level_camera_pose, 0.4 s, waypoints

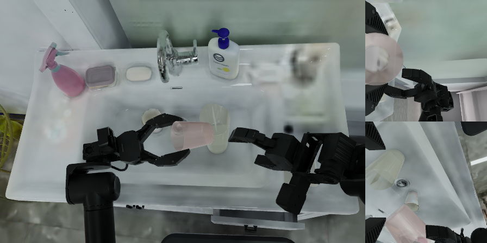R 45 780 214, -66 70 29, -60 -72 35, 108. L -92 735 241, 98 0 21, 21 6 -98, 79. Camera 866, -13 93 35, 99 14 0
R511695304434570529440428535108 L477684310598500521521506402079

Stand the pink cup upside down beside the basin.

R498691308407533517492437577108 L477684310598500521521506402065
